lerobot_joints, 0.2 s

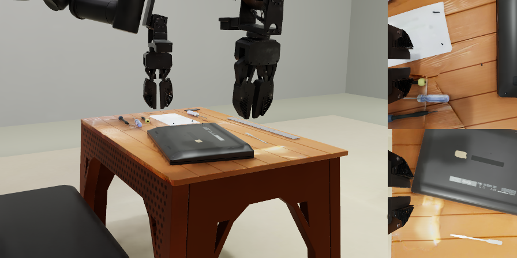R joints -52 -62 77 -105 -2 39 57, 397 -294 102, 0 13 -99, 100 0 0, 13. L joints -39 38 -72 -103 -36 47 -76, 374 161 57, 0 0 -100, -97 24 0, 13. Camera -176 -1091 284, 46 86 -22, 88 -48 -1
{"right_j1.pos": -51.9, "right_j2.pos": -61.8, "right_j3.pos": 77.3, "right_j4.pos": -105.1, "right_j5.pos": -1.6, "right_j6.pos": 38.6, "right_j7.pos": 56.7, "right_grip.pos": 16, "left_j1.pos": -38.5, "left_j2.pos": 38.3, "left_j3.pos": -72.3, "left_j4.pos": -102.7, "left_j5.pos": -35.7, "left_j6.pos": 47.4, "left_j7.pos": -76.2, "left_grip.pos": 16}

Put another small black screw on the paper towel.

{"right_j1.pos": -51.9, "right_j2.pos": -61.8, "right_j3.pos": 77.3, "right_j4.pos": -105.1, "right_j5.pos": -1.6, "right_j6.pos": 38.6, "right_j7.pos": 56.7, "right_grip.pos": 17, "left_j1.pos": -39.1, "left_j2.pos": 35.0, "left_j3.pos": -74.7, "left_j4.pos": -103.8, "left_j5.pos": -38.4, "left_j6.pos": 50.6, "left_j7.pos": -77.7, "left_grip.pos": 17}
